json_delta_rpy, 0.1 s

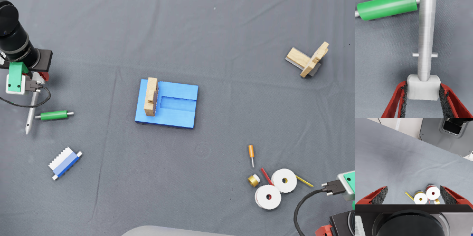R 194 -266 194, -11 1 -99, -32 95 4, 98. L 479 396 47, -17 -2 -99, 0 100 -2, 32. Camera 206 41 921, 22 2 -97, 9 -100 0

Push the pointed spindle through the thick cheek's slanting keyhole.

{"left": {"position": {"x": 0.1, "y": -0.4, "z": 0.6}, "rotation": {"roll": 0.0, "pitch": -0.3, "yaw": -0.3}, "grip": 0.00}}
